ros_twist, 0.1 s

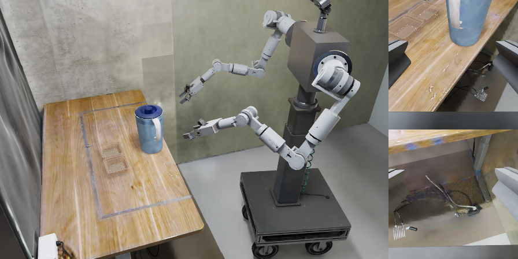R 744 -439 113, 73 1 -68, 1 -100 0, 74. L 724 201 279, 65 -54 -54, -65 -76 -1, 74. Base. Camera 819 1646 1288, -7 -82 -56, -100 8 0

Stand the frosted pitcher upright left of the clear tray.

right_twist: {linear: {x: 0.000, y: 0.000, z: 0.000}, angular: {x: 0.00, y: 0.00, z: 0.00}}
right_gripper: {position: 0.074}
left_twist: {linear: {x: 0.000, y: 0.000, z: 0.000}, angular: {x: 0.00, y: 0.00, z: 0.00}}
left_gripper: {position: 0.074}
cmd_vel: {linear: {x: 0.031, y: 0.039}, angular: {z: -0.09}}
